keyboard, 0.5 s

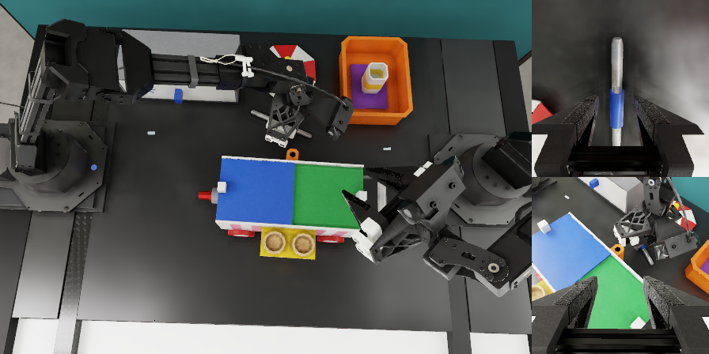R 148 539 131, -56 53 64, 74 -3 67, 47. L 57 772 328, 1 100 0, -41 1 -91, 33. Camera 791, 1 97 26, 100 -1 0

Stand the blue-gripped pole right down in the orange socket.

R> x1 L> w1 x1
